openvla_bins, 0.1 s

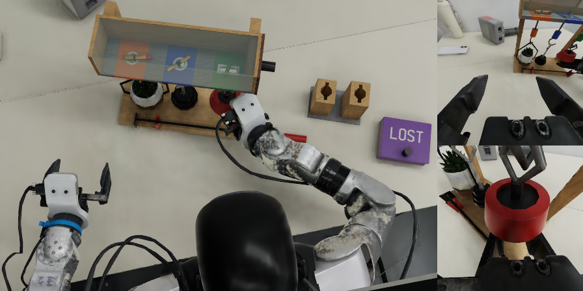R 19 -76 1105, -50 -54 68, 82 -56 15, 26. L -237 37 954, 6 -77 64, 100 6 -2, 79. Camera 1085, 0 -27 -96

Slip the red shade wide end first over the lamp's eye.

128 127 130 128 128 128 0 128 128 128 128 128 128 255
